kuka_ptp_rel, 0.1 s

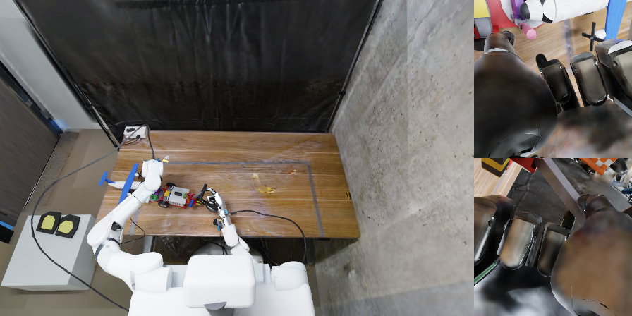R joints -64 -1 -29 -76 -16 34 -23, 472 135 149, 31 94 12, -95 31 6, 11, tips -24 -151 235, -24 -171 237, -7 -144 142, 13 -146 138, 32 -150 128. L joints 14 60 50 -109 47 43 -71, 572 374 153, -26 10 -96, 82 55 -16, 37, tips -35 145 233, -35 191 233, -12 152 144, 5 158 133, 24 162 123. Camera -106 -29 1373, 55 -2 -83, -2 -100 2

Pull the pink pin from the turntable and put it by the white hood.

R: GRIP(0.0)
L: PTP_REL {A1 -2.31, A2 -0.62, A3 4.56, A4 1.11, A5 1.66, A6 0.70, A7 1.02}
L: GRIP(39.3)
